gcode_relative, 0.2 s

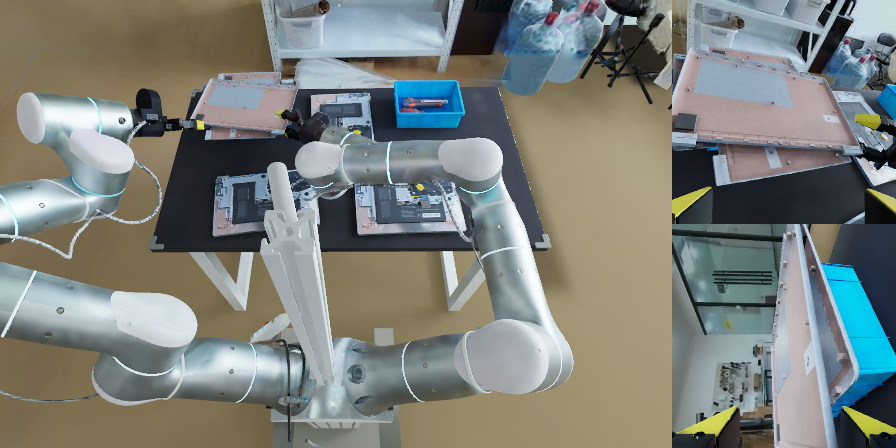R 750 160 112, 59 79 -15, -9 -11 -99, 55. L 626 393 221, 59 -49 -64, -33 -87 37, 85. Camera -143 -33 970, 51 2 -86, 0 -100 -2

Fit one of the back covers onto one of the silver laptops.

T1 G91 G1 X1.3 Y2.3 Z0.1 A0.0 B0.0 C0.0 S56.1
T2 G91 G1 X-0.6 Y0.4 Z-0.1
